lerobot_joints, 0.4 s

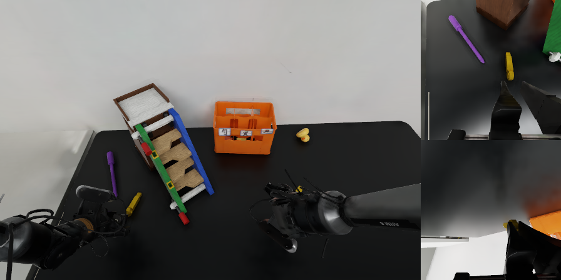R joints 52 107 -45 -61 43 -39, 288 -158 71, 49 -33 -81, 64 76 8, 10. L joints 18 99 -14 39 -28 -11, 264 311 45, 54 -14 -83, -28 -96 -2, 30. Camera 27 36 628, 65 3 -76, -1 -100 -4
{"right_j1.pos": 51.6, "right_j2.pos": 107.1, "right_j3.pos": -44.8, "right_j4.pos": -61.0, "right_j5.pos": 43.4, "right_j6.pos": -38.8, "right_grip.pos": 10, "left_j1.pos": 17.5, "left_j2.pos": 99.2, "left_j3.pos": -13.8, "left_j4.pos": 39.1, "left_j5.pos": -28.3, "left_j6.pos": -11.3, "left_grip.pos": 31}

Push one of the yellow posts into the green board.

{"right_j1.pos": 53.0, "right_j2.pos": 100.1, "right_j3.pos": -46.1, "right_j4.pos": -50.5, "right_j5.pos": 32.6, "right_j6.pos": -48.7, "right_grip.pos": 4, "left_j1.pos": 17.6, "left_j2.pos": 99.2, "left_j3.pos": -13.7, "left_j4.pos": 40.1, "left_j5.pos": -31.3, "left_j6.pos": -12.3, "left_grip.pos": 31}
